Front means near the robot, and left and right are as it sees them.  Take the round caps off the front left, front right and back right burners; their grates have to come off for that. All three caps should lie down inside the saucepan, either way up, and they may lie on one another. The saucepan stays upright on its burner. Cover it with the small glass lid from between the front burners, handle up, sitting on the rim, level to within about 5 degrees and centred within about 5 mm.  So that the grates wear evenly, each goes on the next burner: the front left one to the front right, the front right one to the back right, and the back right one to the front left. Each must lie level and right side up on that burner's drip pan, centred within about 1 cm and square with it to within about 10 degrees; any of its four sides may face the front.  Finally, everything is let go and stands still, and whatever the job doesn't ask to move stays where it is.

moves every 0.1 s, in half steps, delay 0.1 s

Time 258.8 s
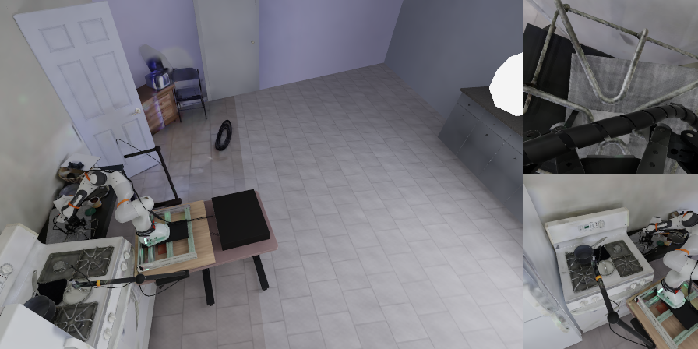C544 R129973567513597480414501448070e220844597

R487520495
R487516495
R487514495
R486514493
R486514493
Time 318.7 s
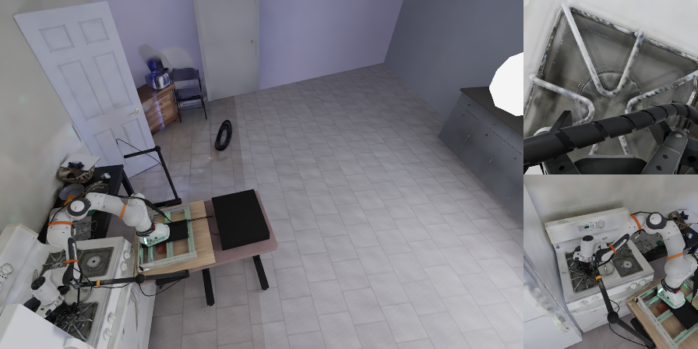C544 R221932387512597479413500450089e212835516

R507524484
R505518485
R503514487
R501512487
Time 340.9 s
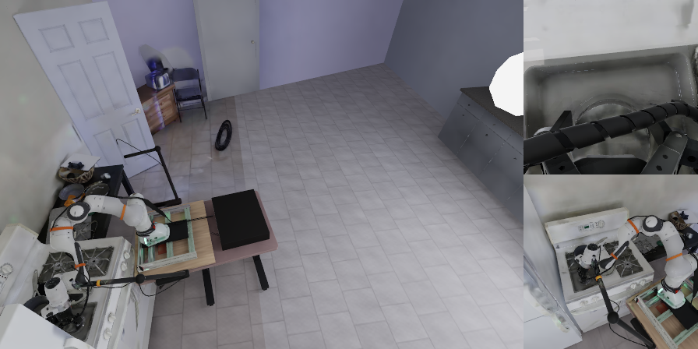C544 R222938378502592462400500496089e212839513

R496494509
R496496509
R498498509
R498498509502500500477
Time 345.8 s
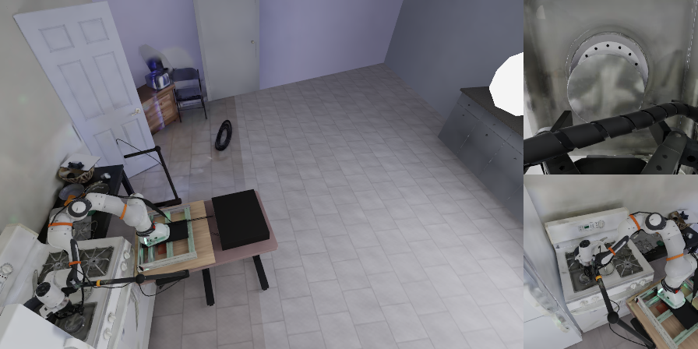C544 R220936396501600497401500489088e215832513

hold
R500504502
R500504502
R500504502
R500504502
R500504502
R500504502
R500504502
R500504502
R500504502
R500502502e499500502
R502496500e500498502
R502494500e500496502
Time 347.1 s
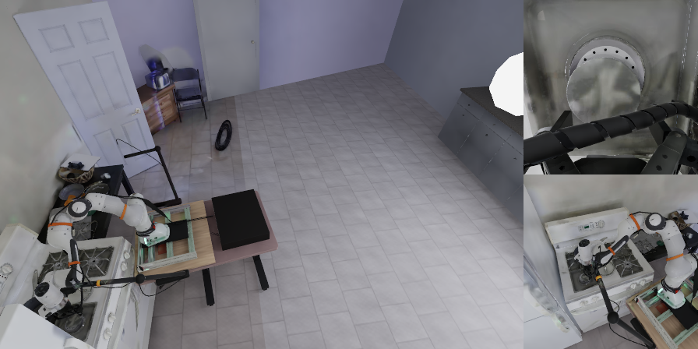C544 R219935396501600497401501489088e216832512

R502494500e500496502
R500494500
R500494498
R500494498
R500494498
R500494498
R500494498
R500494500
R500494500
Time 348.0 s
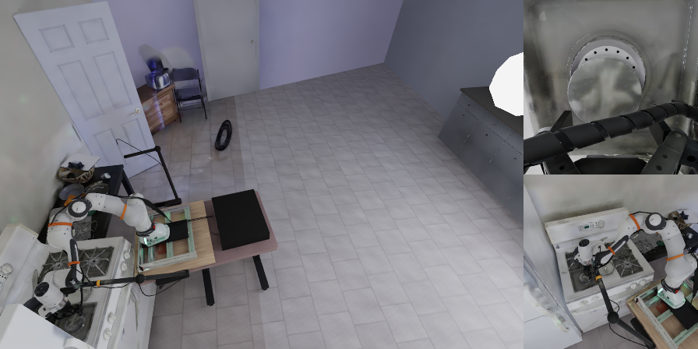C544 R220935396501600497401501489088e216832512

hold
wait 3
R502506508
R504510516
R504518519
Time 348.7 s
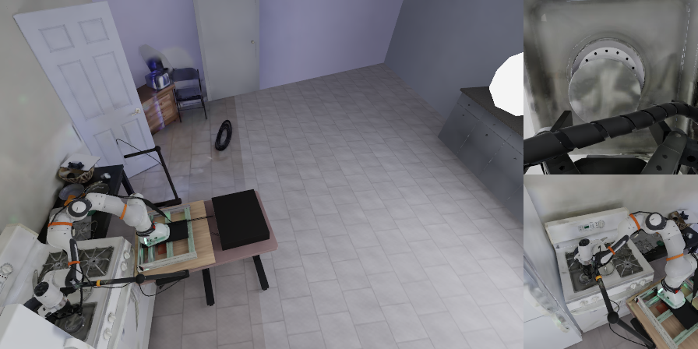C544 R220935396502600497401501489088e215832513

R504524519
R505526511
R502528501
R501526494
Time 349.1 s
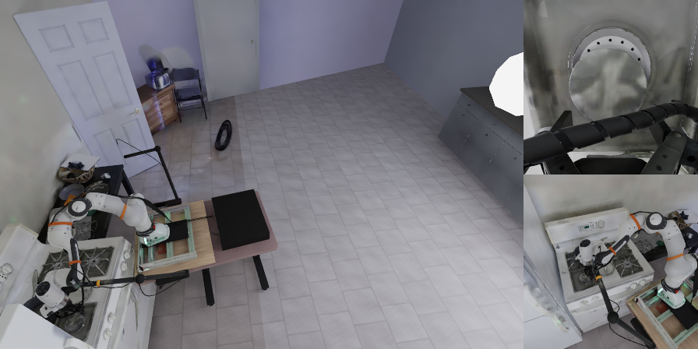C544 R220937399502600498401502488088e215832514

R501524485
R502522481495500503500
R503522477495500503500
R503520477
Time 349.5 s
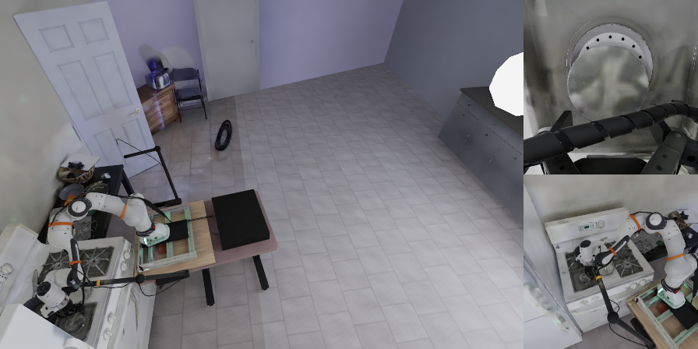C544 R220938399502600498401502488088e215832513

R501520479
R499518480
R497518480
R497518480
R497518480
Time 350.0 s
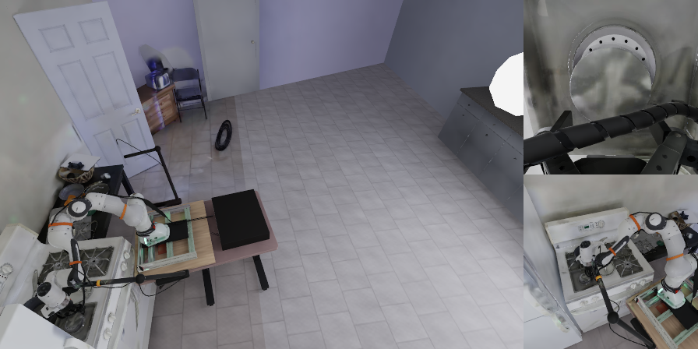C544 R221938398502600498401502488088e215832513

R496516482
R499512486
R500506490
R499502494
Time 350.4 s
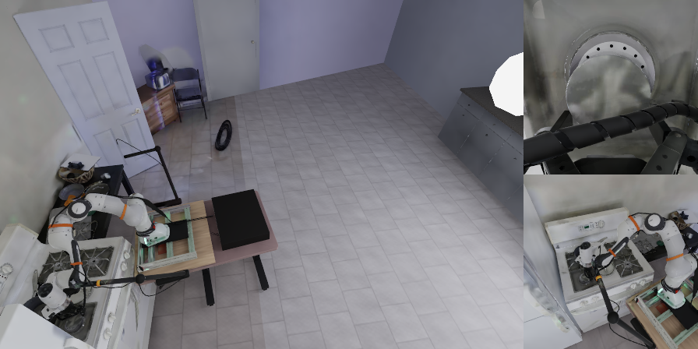C544 R221940397501600496401500488088e215833512

hold
hold
hold
hold
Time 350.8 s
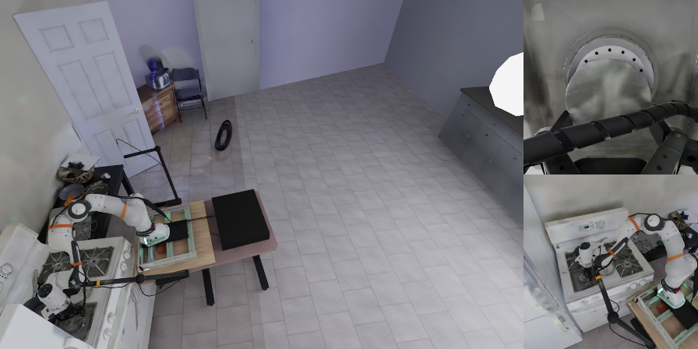C544 R220940396501600496401500488088e215834511

R500498502500500500477
R500498502500500500477
R500498502500500500480
R503498503500500500482
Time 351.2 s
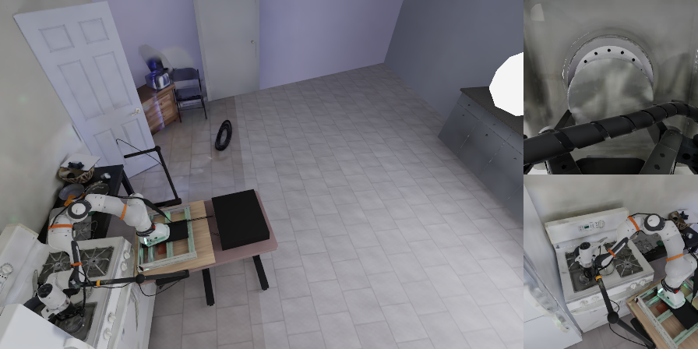C544 R220940396501600496401500489084e215834511

R501498504500500500482
R503498503500500500482
R503498503
R503498503
R503498503
R503498503
R503498503
R501498504
R501498504
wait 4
R498486499
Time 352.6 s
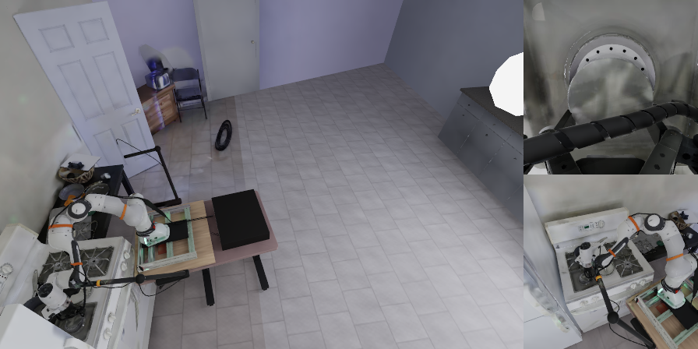C544 R221940396501600496401501489084e215833513

R498472499496500501490
R494442491477498499490
R487418487458498497490
R470386484460488503490
R454366488471478509490
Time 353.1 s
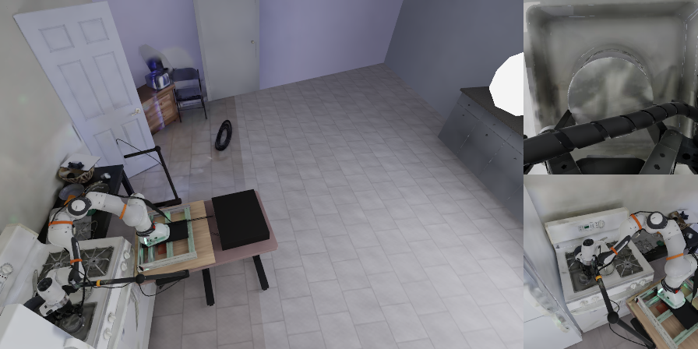C544 R220930393503598480401501488084e213831518

R445352482483468514490
R440344471490462517490
R416362482507460515490
R392378496524460513490
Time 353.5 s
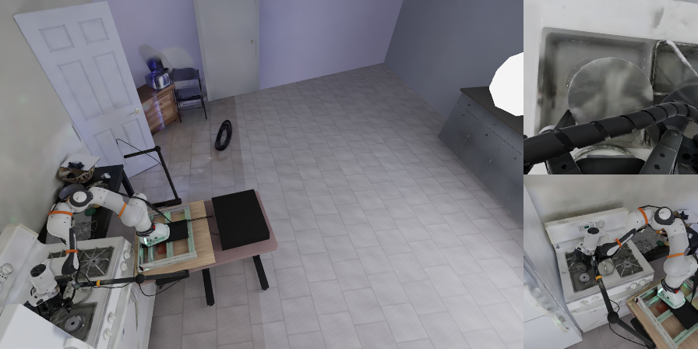C544 R211910391499596473404491472084e213827525

R366412515541464509490
R352438524553468506490
R361462522554472504490
R378476514552478502490
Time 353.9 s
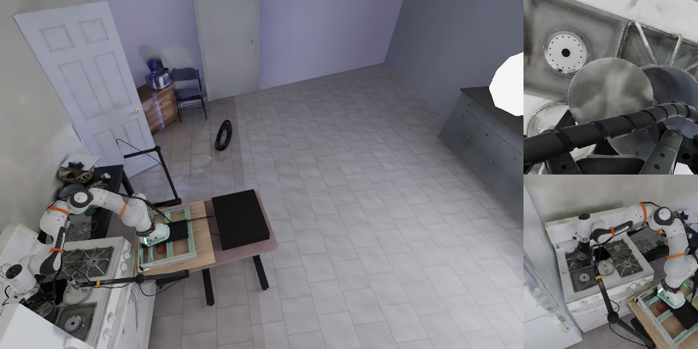C544 R189899397493600495411491456084e217826518

R410494500541484499490
R432510491530488497490
R452522487521492495490
R460528489518494496490
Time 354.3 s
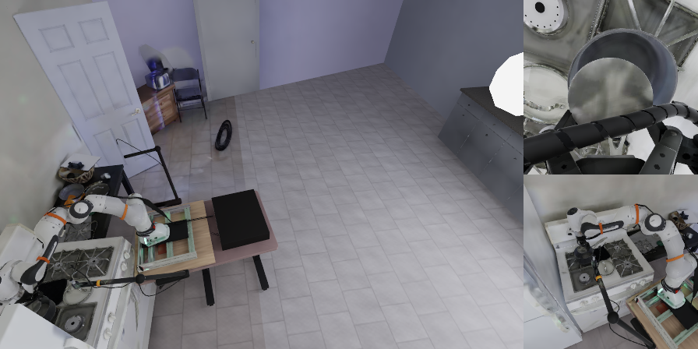C544 R176897398488599513414496450084e222831504

R471528490513496495490
R478524493511496495490
R487518495507496496490
R491516498507496494490
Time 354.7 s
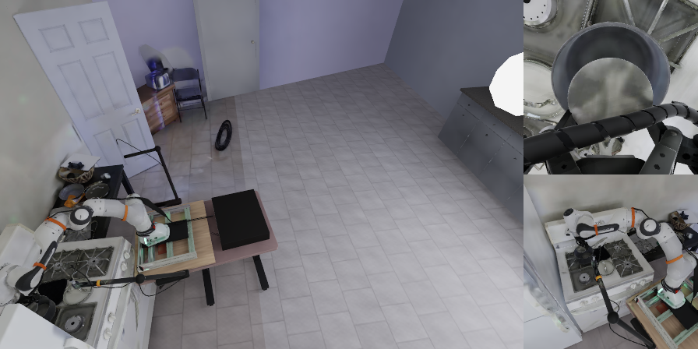C544 R173899396488598515414497450084e223835498

R496514501507496494490
R497514503507496494490
R499516502505496495490
R499516502505496495490
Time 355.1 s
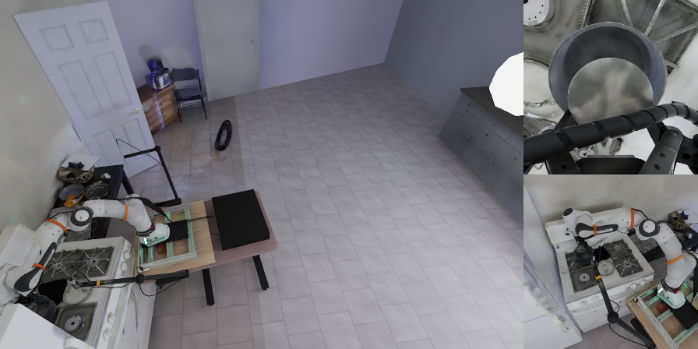C544 R173899397488598516414498449084e224837497

R500514502505498495490
R498508500
hold
hold
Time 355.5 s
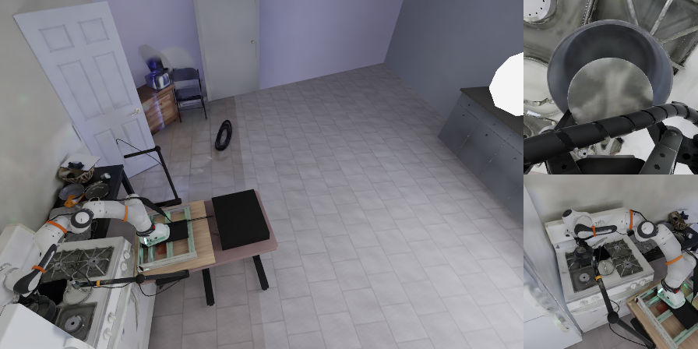C544 R173901397490598518414501449084e225838495

hold
hold
hold
R504500501
